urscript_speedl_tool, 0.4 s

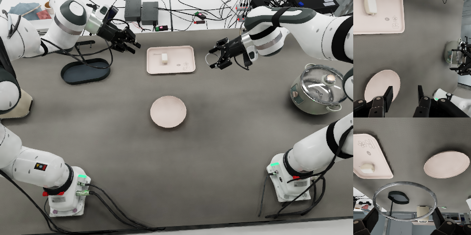R 157 801 700, -77 64 4, -2 3 -100, 86. L -193 737 711, 73 68 -6, 68 -74 0, 44. Camera 1081, -1 90 44, 100 1 0

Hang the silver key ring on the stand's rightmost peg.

speedl(in_tool([-0.142, -0.014, 0.186, 0.02, -0.15, 0.02]), a=5) # right
rq_move(60) # right
speedl(in_tool([0.018, 0.054, 0.110, -0.28, -0.01, 0.05]), a=5) # left
rq_move(142) # left
